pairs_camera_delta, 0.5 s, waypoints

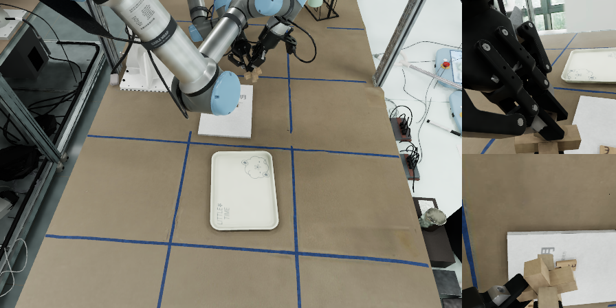R 78 -344 1277, -47 60 64, -2 72 -69, 19. L 77 -346 1321, 36 93 -12, -93 35 -6, 20. Camera 998, 0 -57 -82

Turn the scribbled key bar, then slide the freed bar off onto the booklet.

R: position x=-5 y=-1 z=+0 rotation rx=-3.4 ry=-12.1 rz=-12.1 grip=-19 | L: position x=+0 y=+0 z=-2 rotation rx=-0.3 ry=+0.1 rz=-0.1 grip=-20
